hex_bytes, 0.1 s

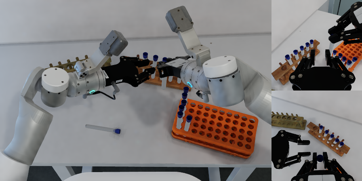R 59 627 507, -33 64 69, 90 0 44, 14. L 14 653 516, 84 30 46, 48 1 -88, 23. Camera 878, -2 83 56, 100 3 0

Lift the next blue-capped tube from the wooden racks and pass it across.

79084C7927FB7FE7F9FFF78377C83985C7FA7DFAD0
